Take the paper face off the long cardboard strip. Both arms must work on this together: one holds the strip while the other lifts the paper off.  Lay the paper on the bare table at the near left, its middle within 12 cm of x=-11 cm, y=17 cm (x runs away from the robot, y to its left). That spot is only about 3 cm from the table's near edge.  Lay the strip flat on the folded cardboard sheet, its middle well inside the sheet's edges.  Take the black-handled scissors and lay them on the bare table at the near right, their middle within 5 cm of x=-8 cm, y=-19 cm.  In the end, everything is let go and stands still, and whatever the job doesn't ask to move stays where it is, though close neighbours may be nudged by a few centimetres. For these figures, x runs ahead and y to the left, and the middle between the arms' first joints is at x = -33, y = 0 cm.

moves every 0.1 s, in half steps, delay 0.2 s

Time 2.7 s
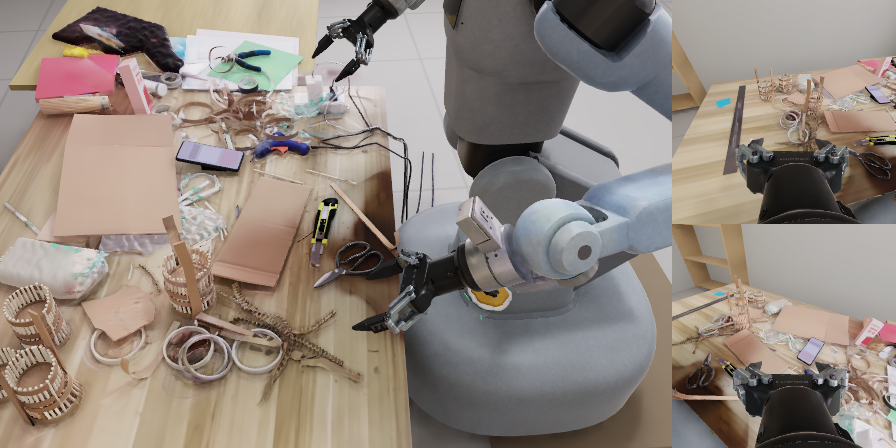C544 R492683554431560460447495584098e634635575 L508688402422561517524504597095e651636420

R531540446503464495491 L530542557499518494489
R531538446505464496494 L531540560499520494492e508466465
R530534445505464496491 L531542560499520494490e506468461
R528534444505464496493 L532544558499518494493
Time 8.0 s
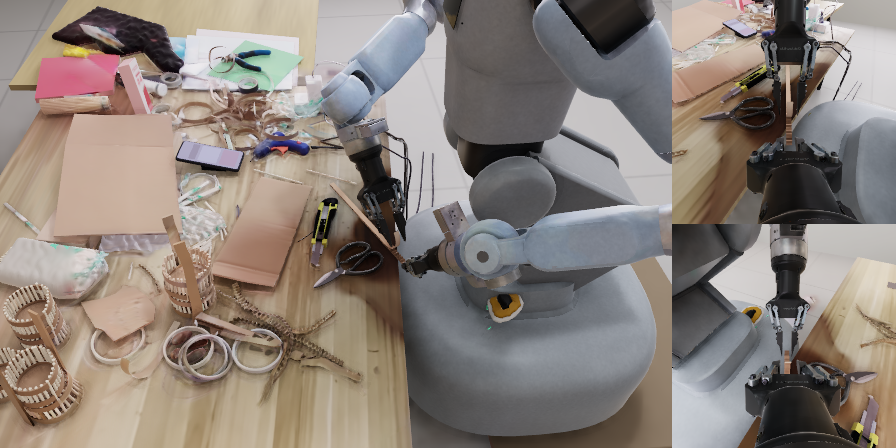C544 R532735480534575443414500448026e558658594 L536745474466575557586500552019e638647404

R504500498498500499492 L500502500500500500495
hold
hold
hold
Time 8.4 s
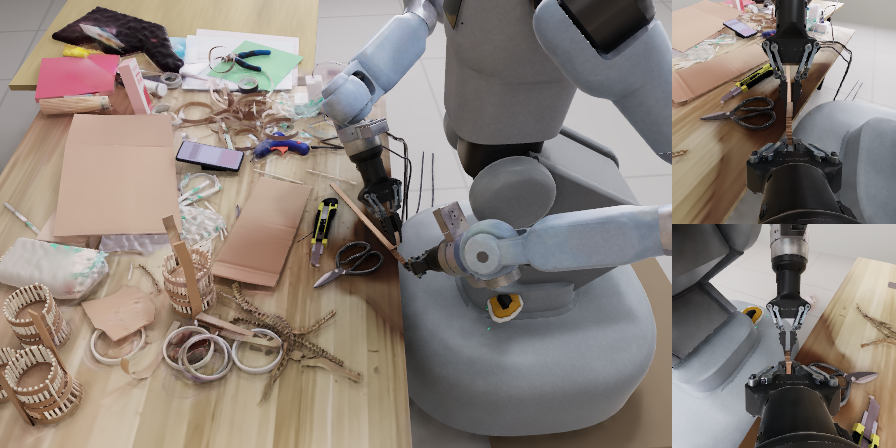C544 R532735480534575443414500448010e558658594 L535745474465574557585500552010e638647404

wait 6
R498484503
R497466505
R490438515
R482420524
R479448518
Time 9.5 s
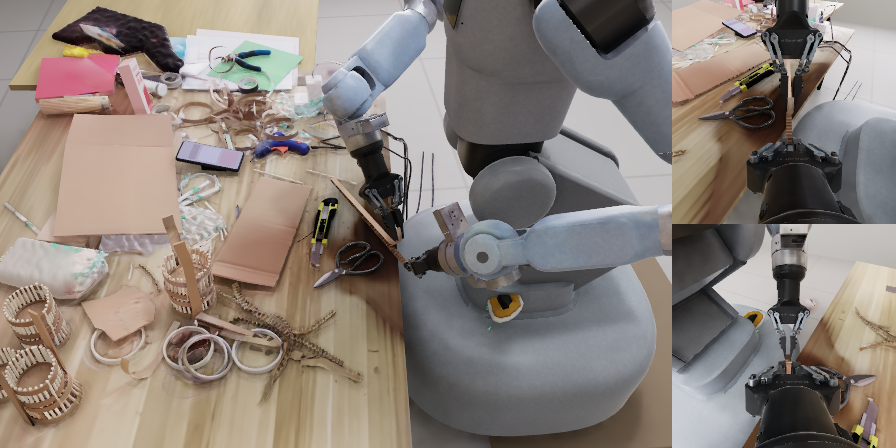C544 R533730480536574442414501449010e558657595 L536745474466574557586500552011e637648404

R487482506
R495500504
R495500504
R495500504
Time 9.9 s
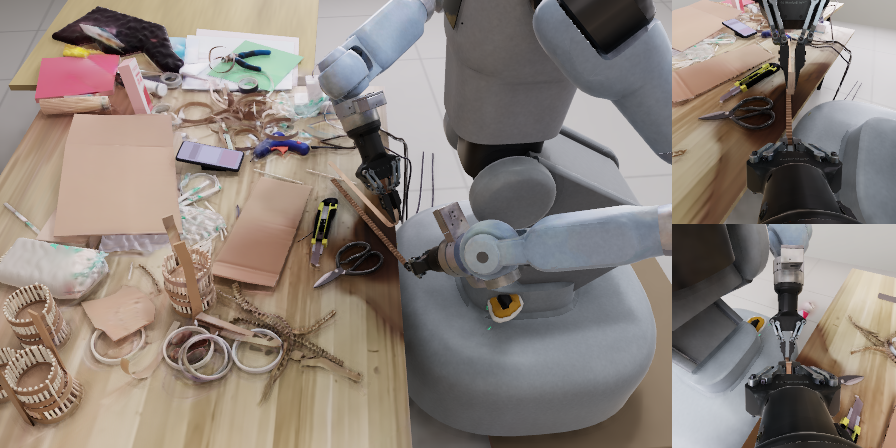C544 R531722482535574442414500448010e557654598 L536745474466574557586500552011e638647404

R495500504
R496500502
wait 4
L497468498
L494438498
L493448503
L468472501501508503490
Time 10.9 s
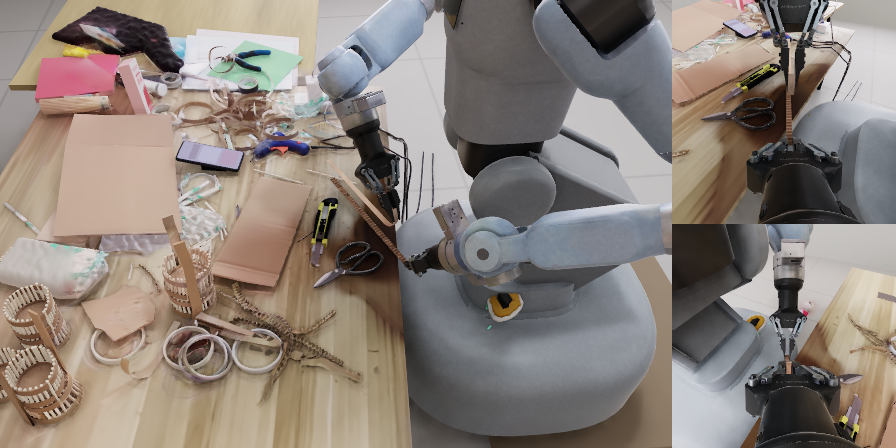C544 R530722483535574443414500448010e557654598 L535742474466575557585500552011e637647403

Re487492506 L445486494498514499490
Re484490507 L426484489499514502490
L427490492499516502490
L427500492497516501490
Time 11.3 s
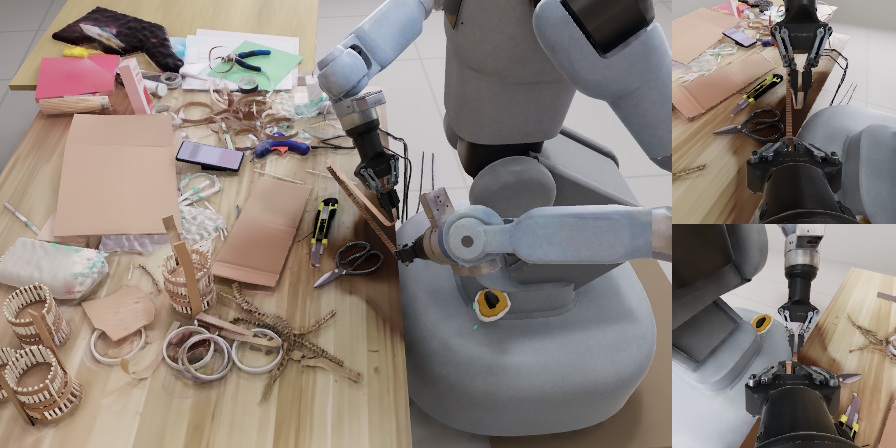C544 R530722483535574443414500449010e556653599 L528736473469575559589500546011e632650400

L421500490499516502490
L453502496500510500490
R496500481 L450502492497510501490
R488500462 L444502495498516499490
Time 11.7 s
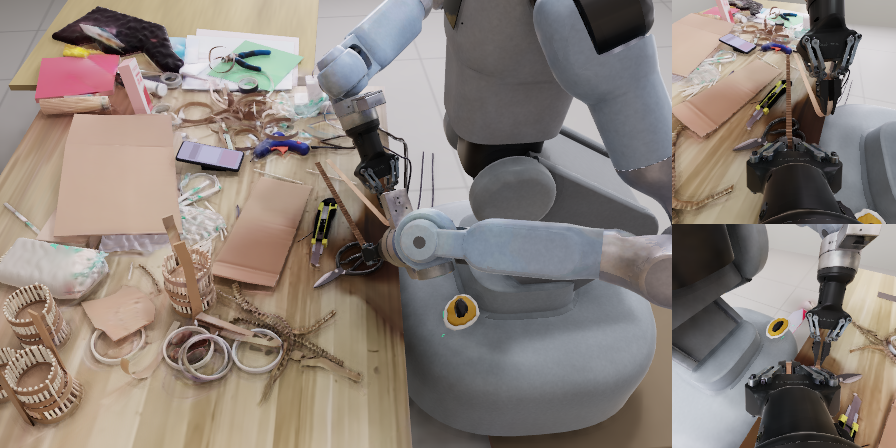C544 R530722483535574443414500448010e555653599 L515735471475575561593501537010e616660396

R485500453 L420500488497516501490
R491500473 L450502492500510500490
R490500475502502501491e476506485 L452502493500510500490
R486502465e472510477 L445506494498514499490
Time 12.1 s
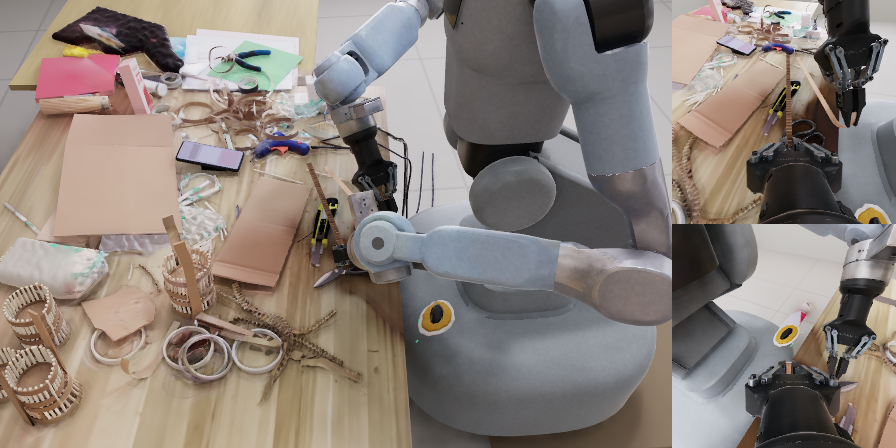C544 R529722476535574442414500449010e552656594 L503735470481576562596501528010e601665393

R485500453 L420500488497516501490
R491502473 L451500495500510500490
R493502474501502498491 L449502494500510500490
R488502466 L446504496499514497490
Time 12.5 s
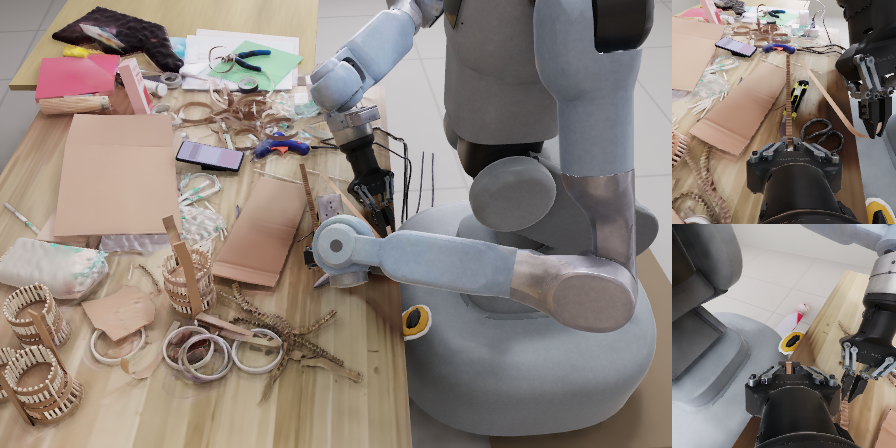C544 R527721469534574442414500449010e548659589 L492735468487577563598501518010e587667393

R487500454 L421500490497514501490
R490502475 L451500495499510502490
R491502473 L453502496500510500490e430486487
R489504465 L444504495499514497490e410480488
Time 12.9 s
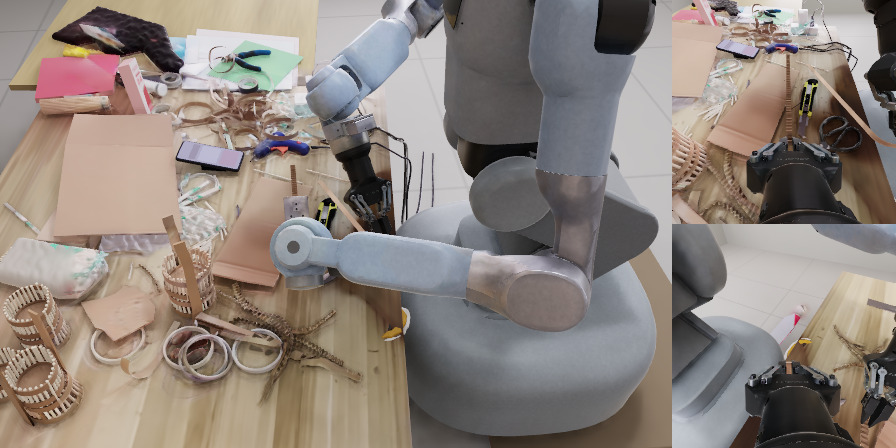C544 R525721462534574442413501450010e544662583 L481735467493577563600501510010e572668393

R490502451500502500491e474510467 L421504483496516500490
R494504472e482502484 L450502492498510499490
R495504464 L454510495498510499490
R493506444 L446518492498514499490e415472508
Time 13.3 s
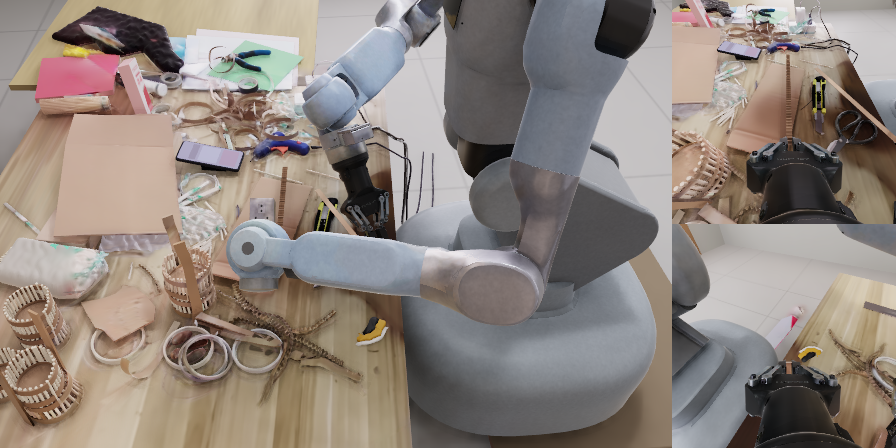C544 R523721455533574442413501451010e541664578 L470734466499577563600501500010e556665393

R496502457 L454510495498508499490e433470498
R497508460500504500491 L481516493
R496510443 L501526498
R504506448 L502522501
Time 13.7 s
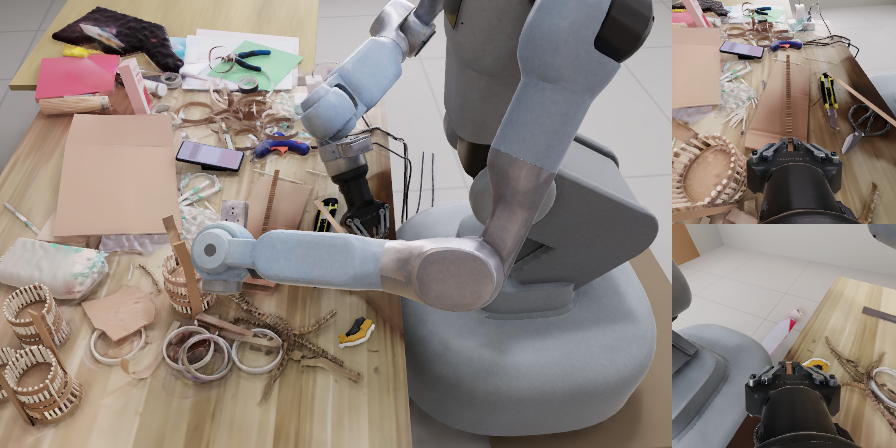C544 R523721447534574442413501451010e538666572 L462736465503578563600501494010e544661394

R502508452502502501491 L501512503e492490490
R502514440 L499508502e491486485
R507506448500502500491 L500506496
R507512452e505512458 L502504497497500501518
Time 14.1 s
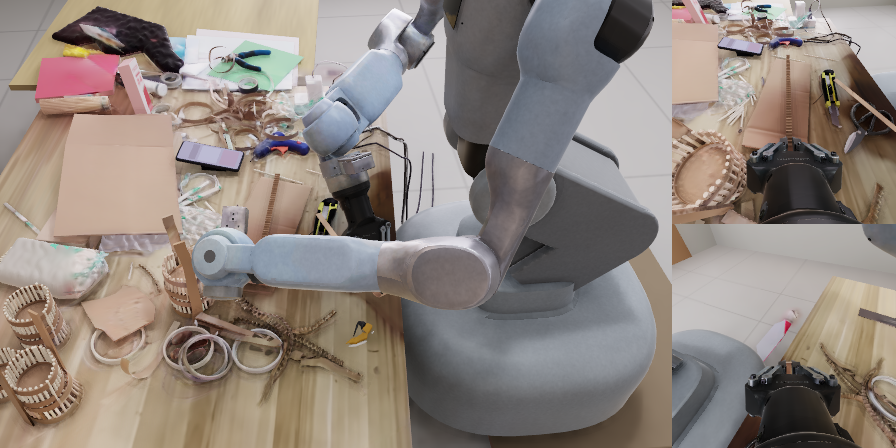C544 R523723435532574441412501453010e537669562 L462739465504578563600500494010e543661393

R509516442502504501491 L501502498499500502518
R513510449 L502500501500500500516
R513514454501502498491 L502502501500500500505e493488489
R511516441500504500491 Le490486486
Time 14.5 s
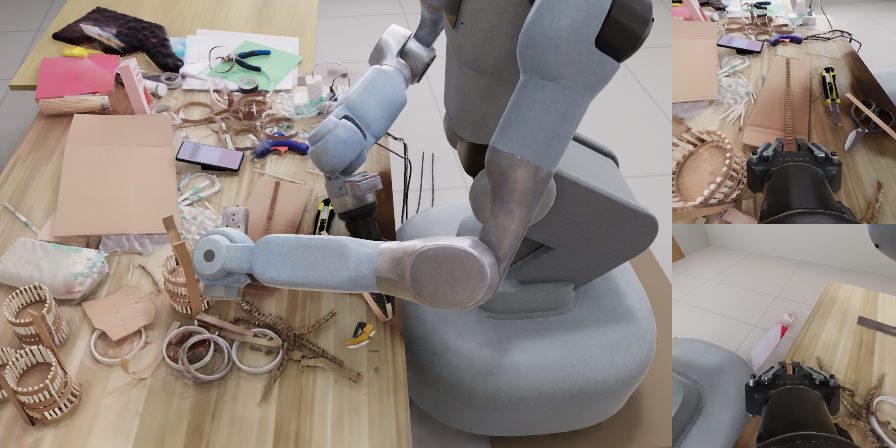C544 R525724423530574441411500455010e537672551 L462740465504578562600501493025e543659392

R515510450 L500502496
R514514459501502498491 L500472488
R509516451 L503444476
R514512447501502498491 L501438472
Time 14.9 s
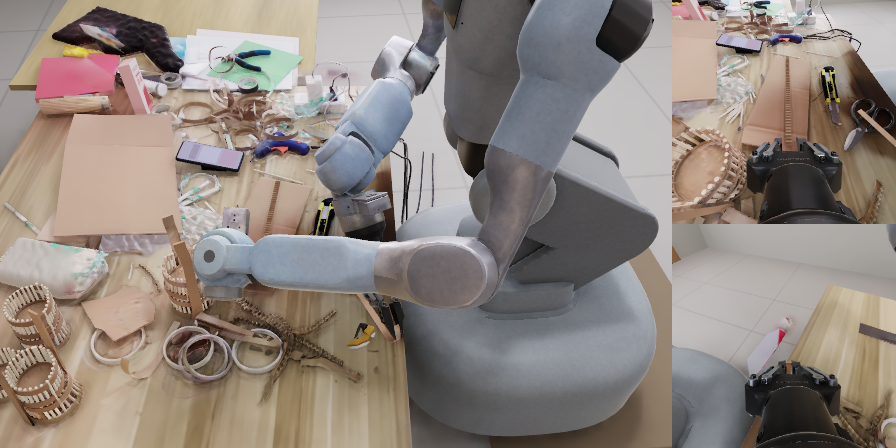C544 R527725413529574440410500457010e538673543 L462739464504579562600500493027e542658390

R512516451502504501491 L508442469
R511520448e454480471 L517444461e512460444
R517518451501502498491e405456482 L518452460e513456442
R495528478 L523462456
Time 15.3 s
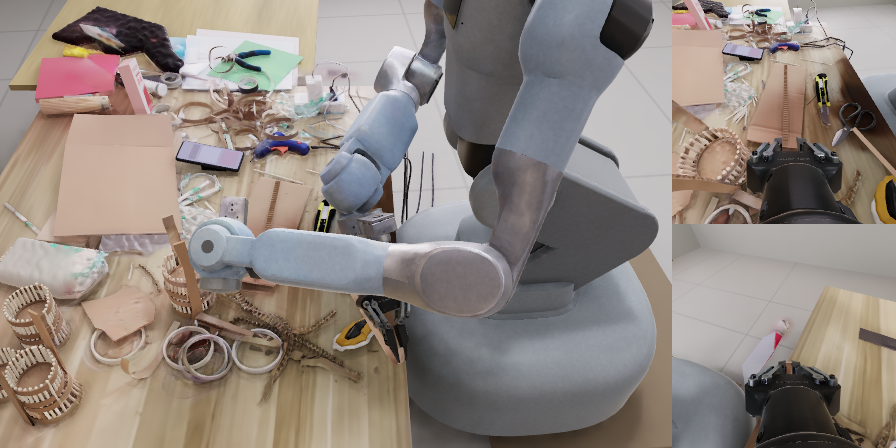C544 R529727402528574439409501459010e537672535 L463728458504578562600500494027e545654383

R492532495504498505491 L532460456
R498528496 L532466454
R494526498e440460493 L531464455e524454451
R491528504 L531464458e522448450
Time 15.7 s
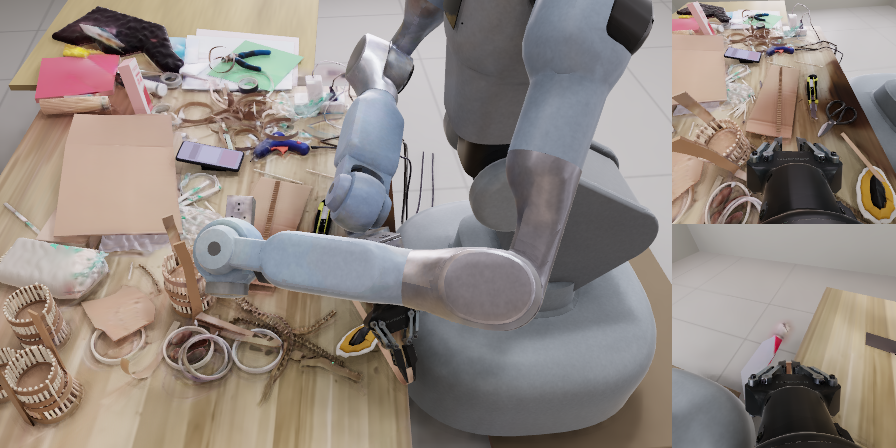C544 R531731396529573438409502460010e522665532 L468720448503579562600501494027e550647373

R495526504 L528468456
R497516501 L518480478
R497508501 L518484483
R497504498 L521484482
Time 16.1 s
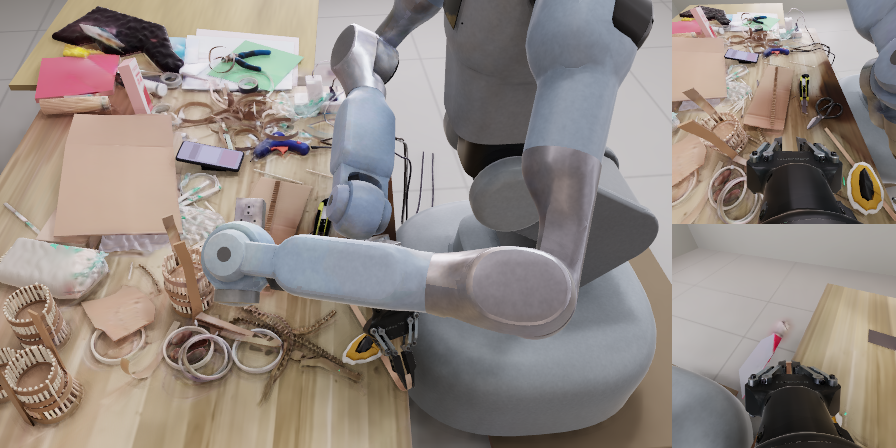C544 R531735396528574439409500459010e516660532 L473713439503579562600501494027e555640365

R497504498 L518484478e508462472
R497504498 L516488486e503460476
R497504498 L511492486
R497504498 L510492492
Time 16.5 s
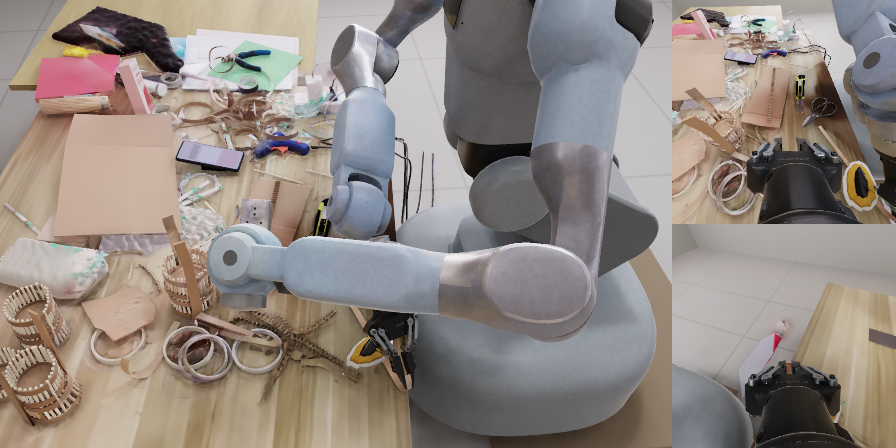C544 R531735396528574439409500459010e515660532 L475710435503578562600501494027e558636362

R498504499 L509492494
L510492495
L509494494e500474486
L510494495e500472486
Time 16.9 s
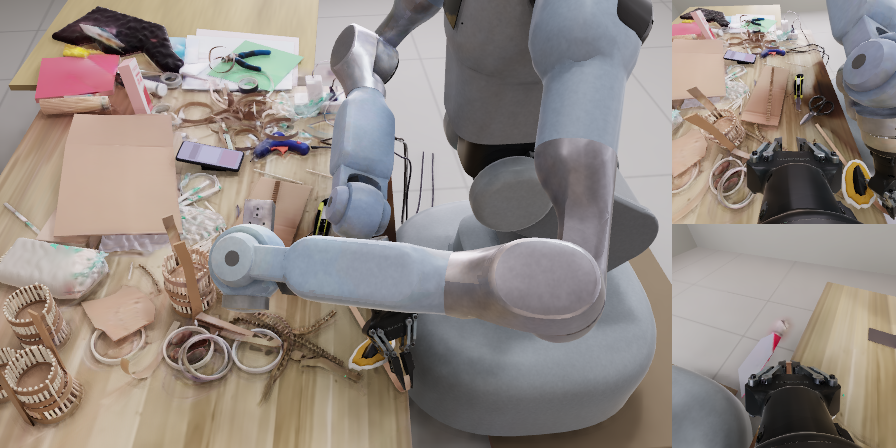C544 R530736396527574439409500459010e515660532 L476708433503579561600501493027e558632359

L509496494
R501502498503500499527 L506498499
R501502498503500499527 L503500502
R501502498503500499522 L502500504
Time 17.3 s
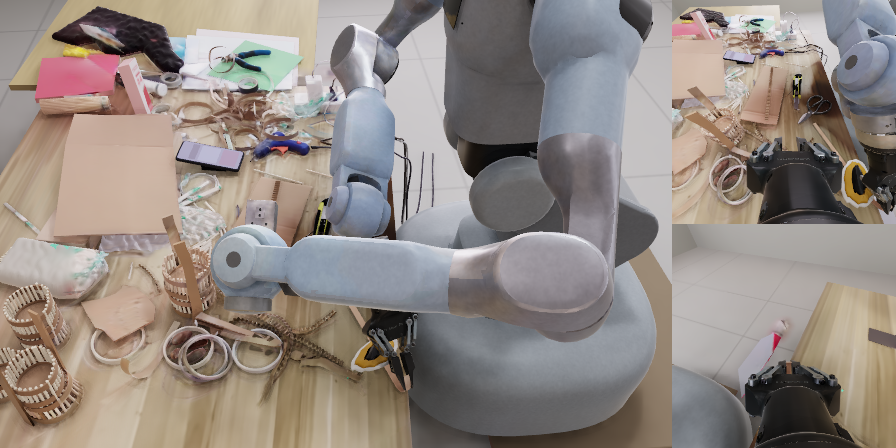C544 R530736396527574438409500460012e515660532 L478707431503579561600501493027e559629358

R501500498503498499507 L502500504
L503502502
hold
hold
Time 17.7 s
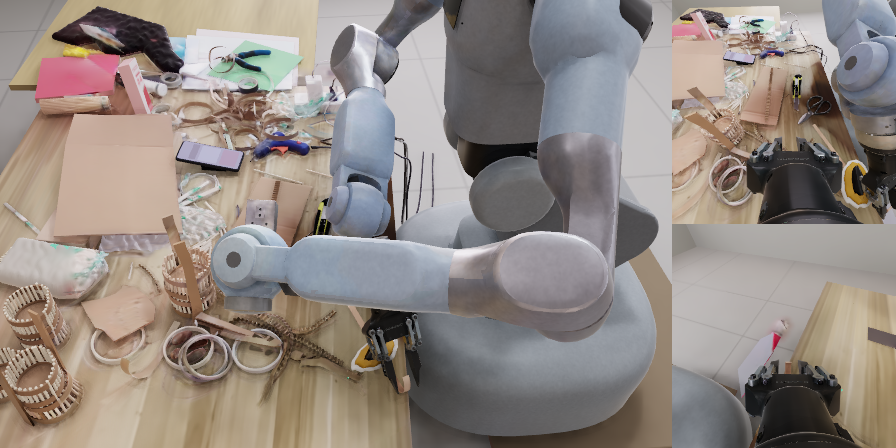C544 R530736396527574439408500460036e515660532 L478707431504579562600501493027e559629358

hold
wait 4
R487468528500500500500
R476436556
R463438566504510500500
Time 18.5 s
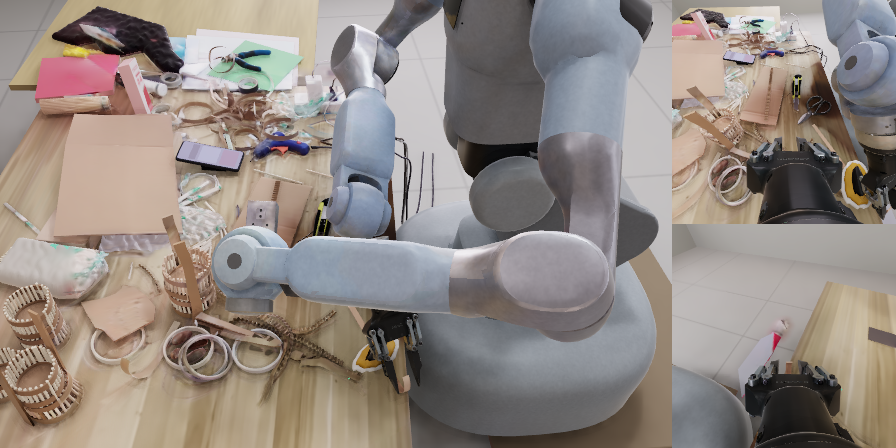C544 R531735397528574439408501460036e515660533 L478707431504578562600501493027e559628357

R470454559508518498500
R479476553514524497500
R478490554517528496500
R467502564522528502500e391374507
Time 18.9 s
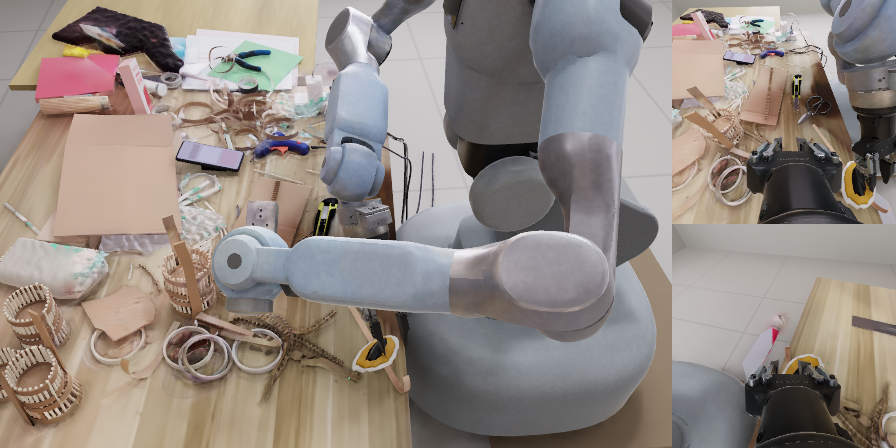C544 R525726409523577440405505469036e511656544 L478707431504578562600501493027e559628357

R462508571523528501500e421394505
R468504565522526499500
R469502561520528498500
R474502557518530497500
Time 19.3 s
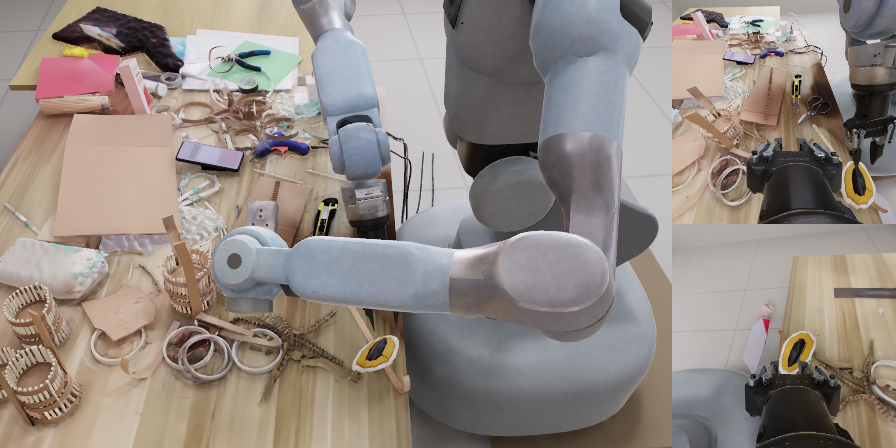C544 R520726421514584448401511492036e495637547 L478707431504578562600501493027e559628357

R474502557520530498500e480460506
R474502557520528498500e482464505
R470498555517528499500
R472500556518530497500
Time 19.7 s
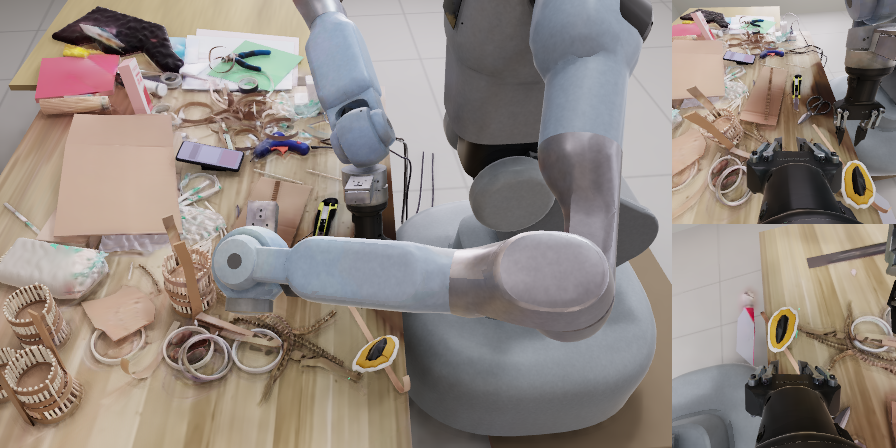C544 R516727433506591459402514516036e491630548 L478707431504578562600501493027e559628357

R475500555519532496500e492480509
R477500552518530495505e486468500
R468500555517530499505
R469500556518530497500
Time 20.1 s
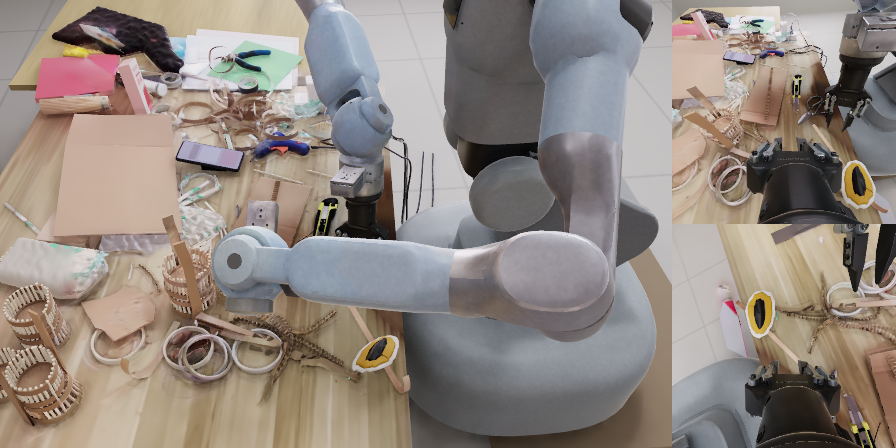C544 R511728444501596472409513540036e489627550 L478707431504578562600501493027e559628357

R473500554518530497500e485466498
R476498527510518499500e482458487
R473500528511516502500
R476502534513520499500
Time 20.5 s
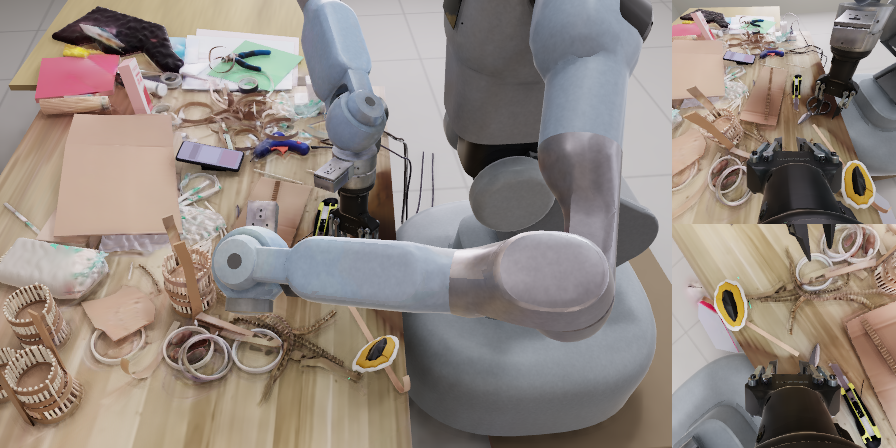C544 R508729455500599483419510558040e488623551 L478707431504578562600501493027e559628357

R479502534511520498500
R479498518506512502500e492478497
R481498514504510500500e492476495
R485498516504510500500
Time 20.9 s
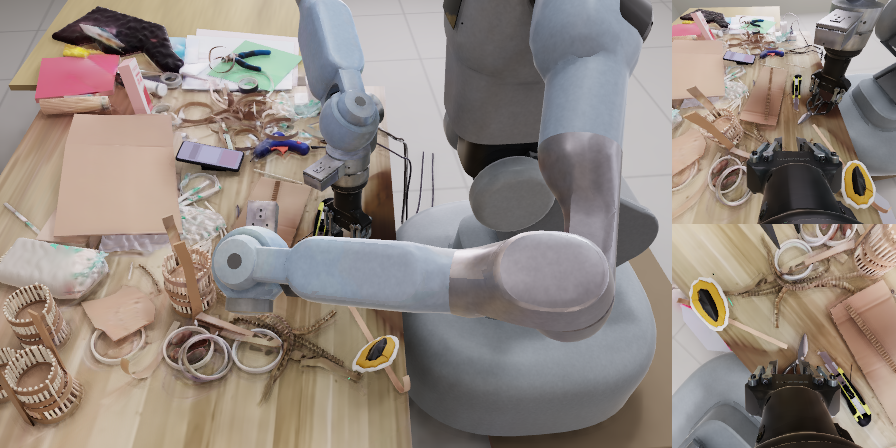C544 R504729461500600492427506568040e486619550 L478707431504578562600501493027e559628357

R482500517506510502500
R485500516506508502500
R485500512504508500500
R487500509503508499500
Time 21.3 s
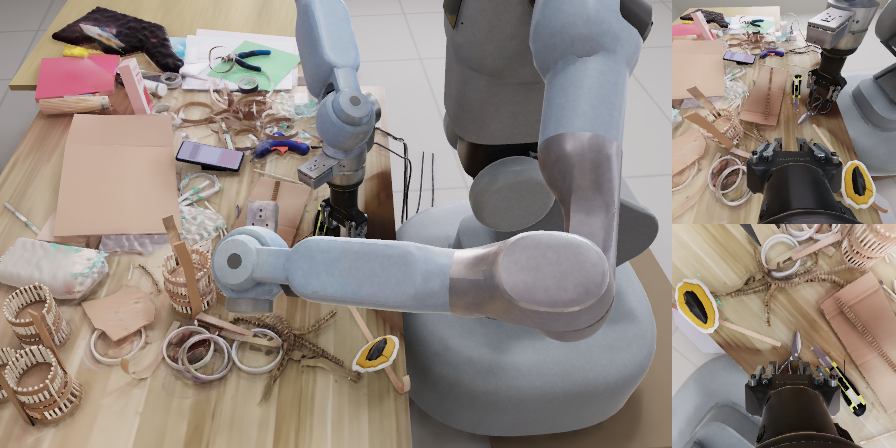C544 R503729465500600496431503572040e485617550 L478707431504578562600501493027e559628357

R486500510502508501500
R485498512503508502500
R489498510503506499500e497490498
R490498501
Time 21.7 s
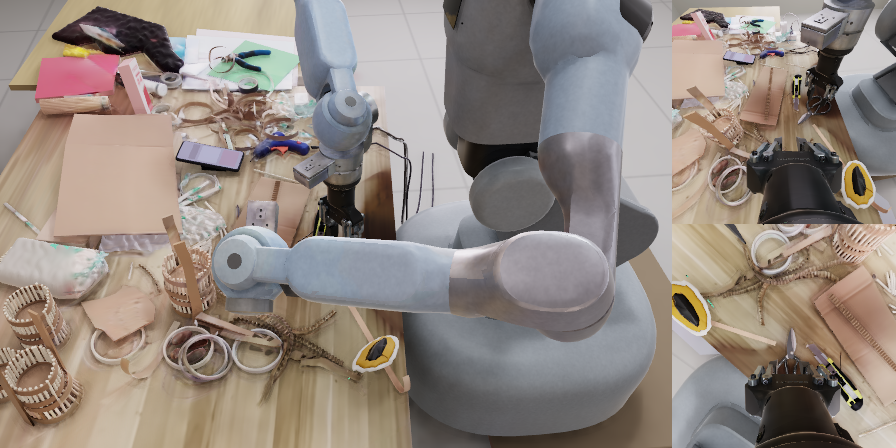C544 R502729466501600498434502575040e485617550 L478707431504578562600501493027e559628357

R488498500
R494498498
R494500498
R494500498
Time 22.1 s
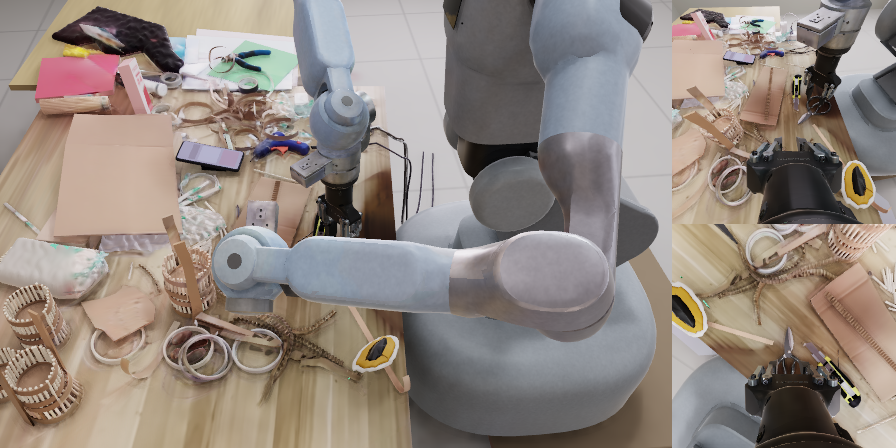C544 R501729468501600499436501577040e485616550 L478707431504578562600501493027e559628357

R496500500
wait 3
R498524499501500503496
R496544500
R503550502
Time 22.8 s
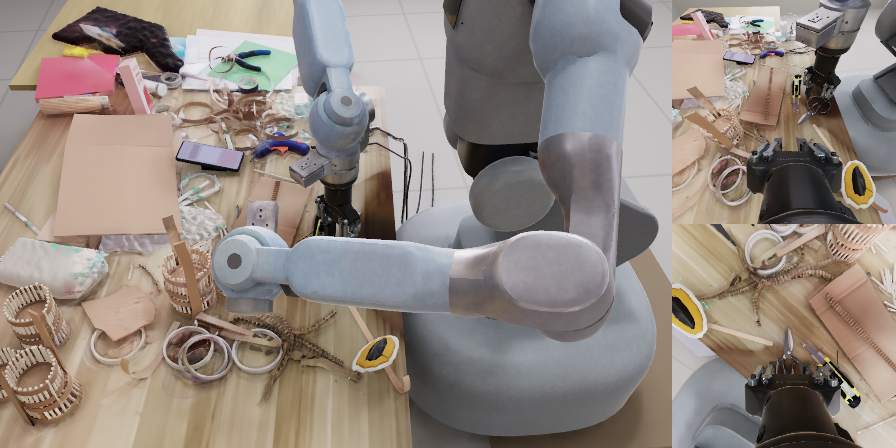C544 R500730467500600499436501577040e485616550 L478707431504578562600501493027e559628357

R501534503
R503526502
R504526500
R504526500
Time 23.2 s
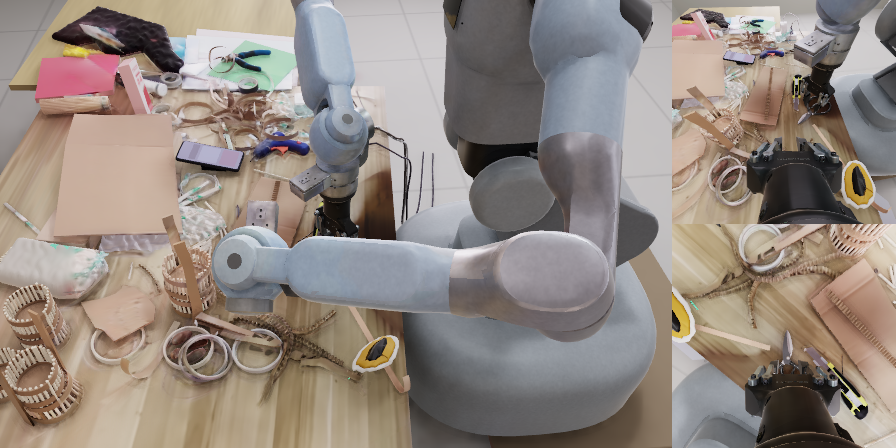C544 R499737467499600499436500577037e486620548 L478707431504578562600501493027e559628357

R504520500
R503514502
R504514500
R504514500
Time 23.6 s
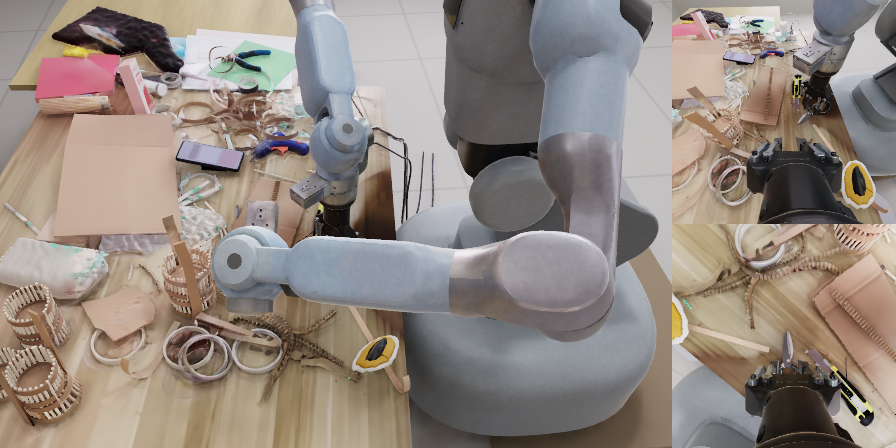C544 R499741467499600499436500577037e487622547 L478707431504578562600501493027e559628357

R504514500
R503510502
R504508500
R504508500
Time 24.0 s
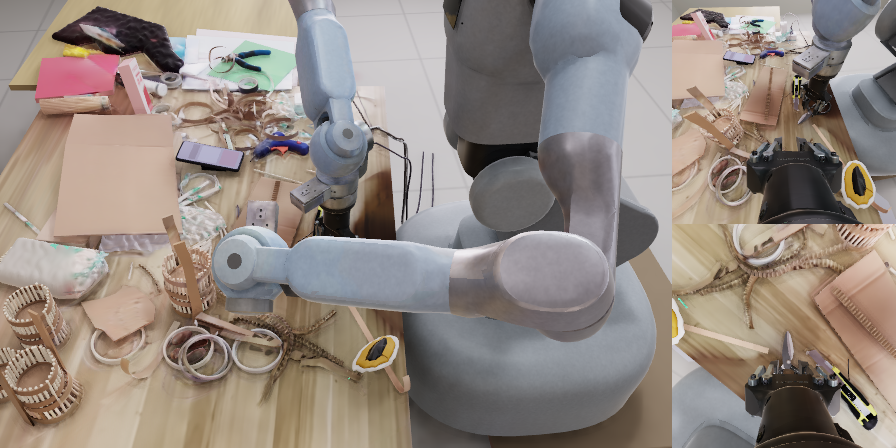C544 R499743467499600499436500577037e487623547 L478707431504578562600501493027e559628357

R504506500499500497464
R504504500499500497464
R503502502501500498475
R503502502501500498483
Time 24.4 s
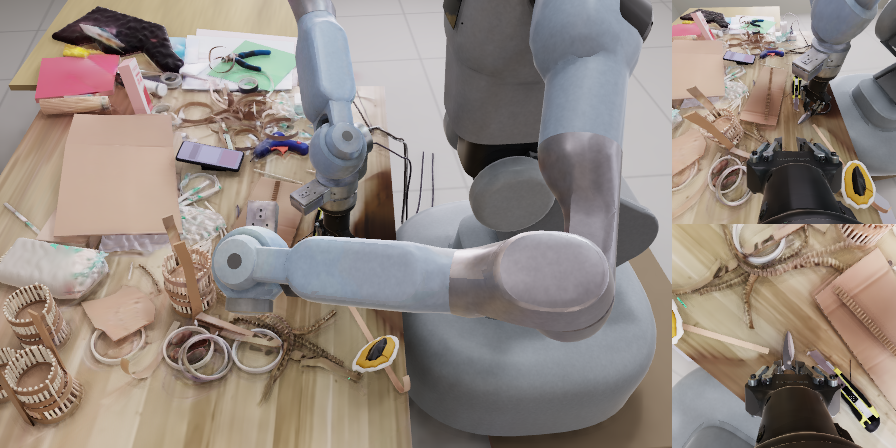C544 R500744467500600499436501577022e487624546 L478707431504578562600501493027e559628357

R503502502500500500483
R503502502500500500483
hold
hold
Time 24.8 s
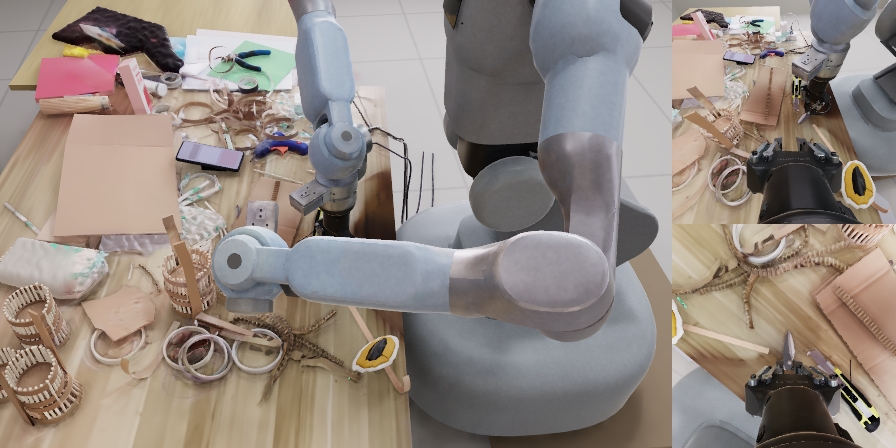C544 R500744467500600499436501577018e487624547 L478707431504578562600501493027e559628357

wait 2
R506478502
R509456501
R505438492
R504436490
R502460494
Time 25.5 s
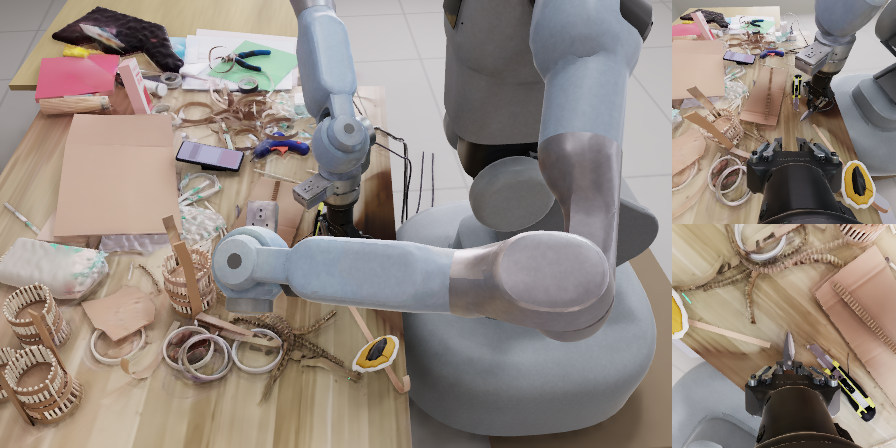C544 R502740468501600500436501577018e487622548 L478707431504578562600501493027e559628357

R497482493e501500506
R495494497e502506504
R498496496
R496496495
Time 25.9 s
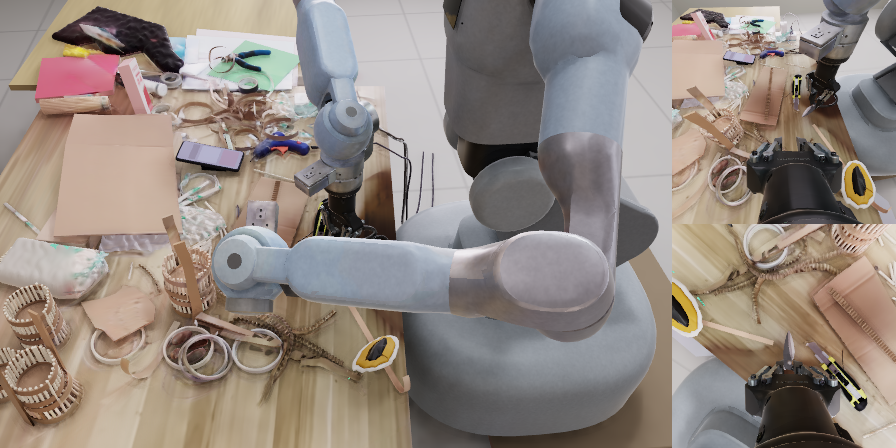C544 R502734468501600500436501577018e486619549 L478707431504578562600501493027e559628357

R496496495
R496496495
R497498498
hold
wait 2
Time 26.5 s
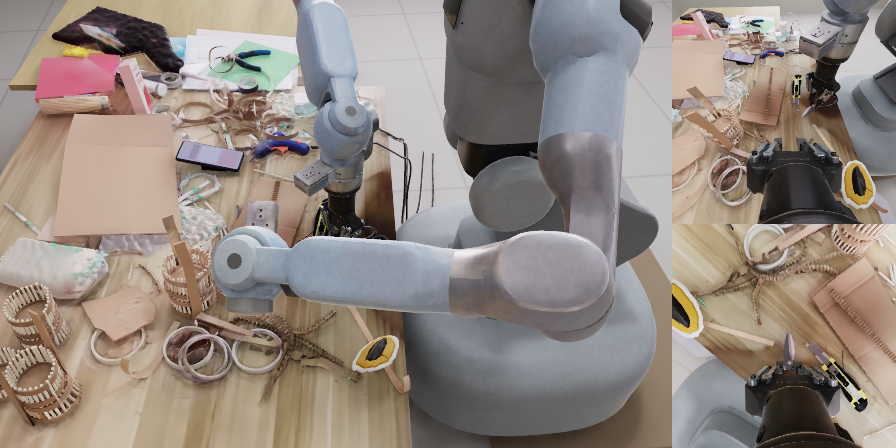C544 R502733467500600499436501577018e486620550 L478707431504578562600501493027e559628357

R501500529500516500490
R503502556500532500490
R508504574501538498490
R513504570499538497490
R510504570499538497490e533516580
R511504573501538498490e535516579
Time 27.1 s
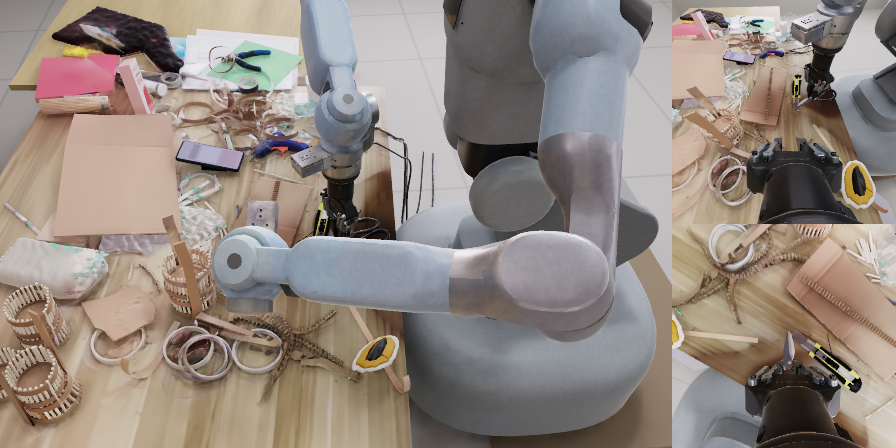C544 R501734478499600499454501589018e489620560 L478707431504578562600501493027e559628357

R513504570501540498490
R511502569499540497490
R510504570499538497490
R510504570499538497490
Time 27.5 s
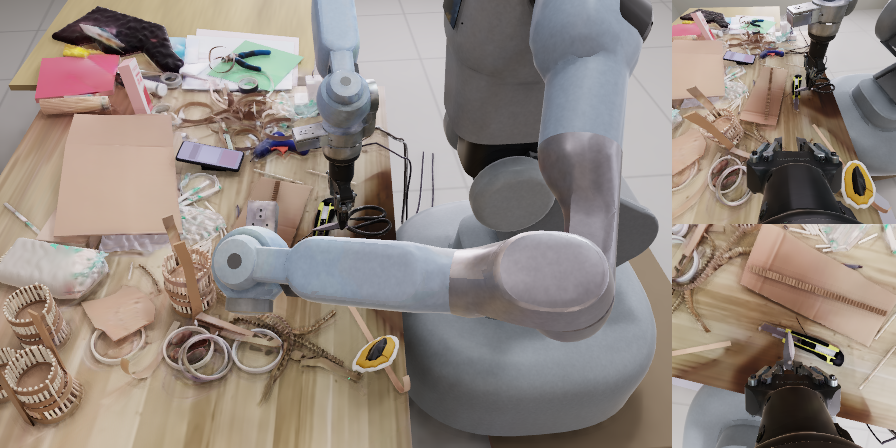C544 R502734492499600499481501598018e495622576 L478707431504578562600501493027e559628357

R511504569499538497490
R508504569500540500490
R510504570500540500490e560504566
R513502570499538497490e564504567
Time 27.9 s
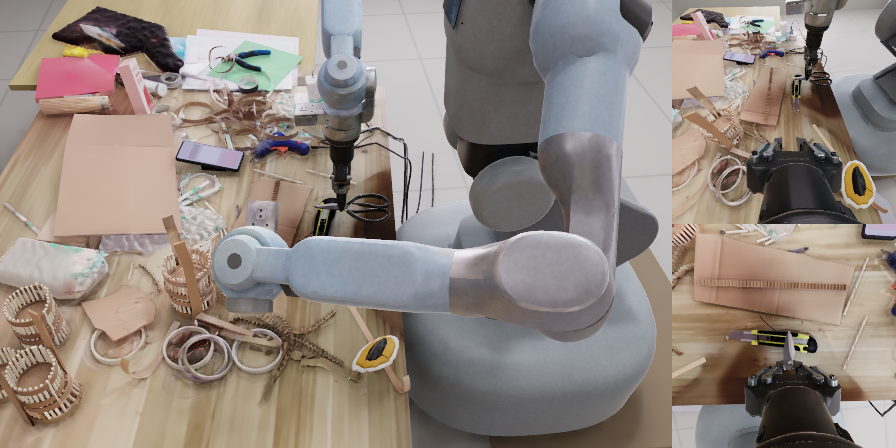C544 R502734507499600499509501600018e504620590 L478707431504578562600501493027e559628357

R510504570499540497490
R509504565499538497490
R508502540501522498490
R507510533500520500490
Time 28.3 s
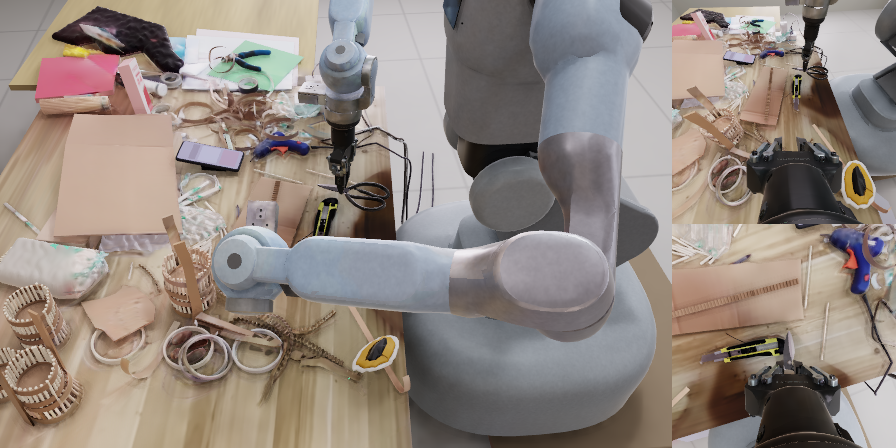C544 R502735521500600499537501593018e515620602 L478707431504578562600501493027e559628357

R506516535500524500490e541508526
R507514533501518498490e537510521
R504520517501508498490
R504526509
